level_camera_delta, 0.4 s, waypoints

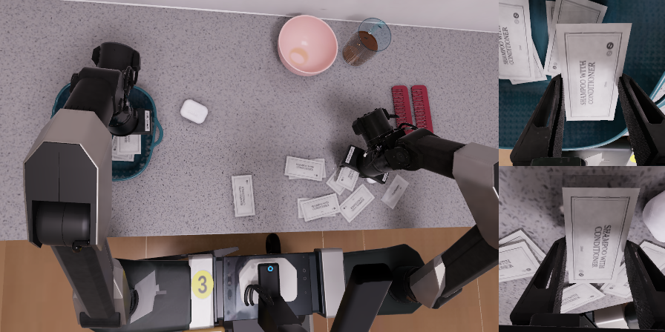R 403 823 118, 1 100 -1, 91 -1 -42, 46. L -110 777 179, 3 100 -1, 100 -3 6, 46. Camera 857, 18 97 14, 98 -18 0

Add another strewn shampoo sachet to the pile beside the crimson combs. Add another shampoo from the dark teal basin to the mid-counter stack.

R523487528501486501489 L552470478502500500489
